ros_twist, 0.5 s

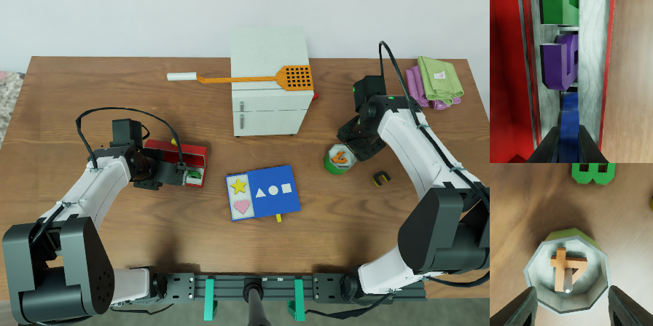R 361 -275 115, 11 -17 -98, -81 -58 1, 45. L 307 258 61, 24 -14 -96, -95 15 -26, 12. Camera 67 33 794, 34 -1 -94, 0 -100 1

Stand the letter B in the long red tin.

right_twist: {linear: {x: 0.000, y: 0.000, z: 0.000}, angular: {x: 0.00, y: 0.00, z: 0.00}}
right_gripper: {position: 0.045}
left_twist: {linear: {x: 0.000, y: 0.004, z: -0.003}, angular: {x: 0.03, y: 0.05, z: 0.00}}
left_gripper: {position: 0.005}
